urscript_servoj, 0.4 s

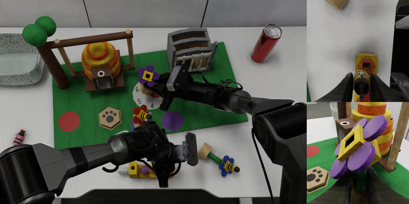R joints 19 127 -65 -64 -58 28, 407 12 124, 32 92 -22, 95 -33 1, 15. L joints -60 110 -71 -4 46 30, 182 -40 80, 1 -16 -99, -100 -5 0, 17. Camera -1 -8 889, 41 1 -91, 2 -100 0
servoj([0.3329, 2.2146, -1.1344, -1.1106, -1.0101, 0.4967]) # right
rq_move(217) # right
servoj([-1.0436, 1.9179, -1.2408, -0.0612, 0.8056, 0.5226]) # left
rq_move(211) # left

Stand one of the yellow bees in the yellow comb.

servoj([0.3389, 2.2129, -1.1338, -1.1063, -1.0064, 0.4924]) # right
rq_move(255) # right
servoj([-1.0498, 1.9178, -1.2364, -0.0705, 0.8042, 0.5239]) # left
rq_move(255) # left
